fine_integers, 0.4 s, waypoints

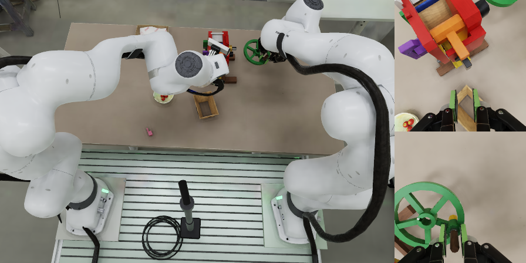R 541 -274 91, 11 21 -97, -56 -79 -23, 23. L 396 -52 142, 43 -20 -88, -42 -91 0, 28. Camera -204 -17 1076, 38 0 -92, 4 -100 1
54078,-27398,9126,-27732,8748,-587,2339,39562,-5157,14156,28784,-6248,7322,2764

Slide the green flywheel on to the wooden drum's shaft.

54106,-26039,10581,-25735,6034,-1100,0,39555,-5156,14151,28788,-6238,7313,2692
